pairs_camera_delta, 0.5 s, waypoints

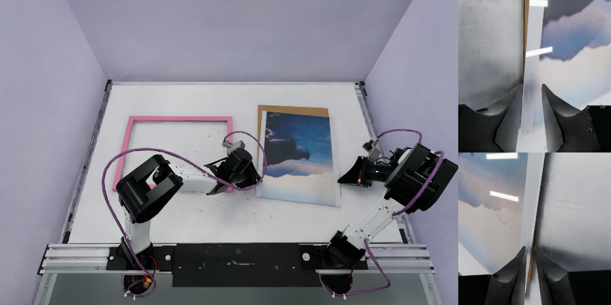R 413 98 1007, -65 -4 76, 71 30 63, 9. L 101 97 1002, 56 -8 83, 77 -32 -55, 20. Camera 934, 0 -51 -86

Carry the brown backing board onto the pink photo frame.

R: position x=-23 y=+11 z=-10 rotation rx=-6.9 ry=-6.9 rz=-1.1 grip=-1 | L: position x=+20 y=+4 z=-23 rotation rx=+0.1 ry=+3.9 rz=-4.1 grip=-1
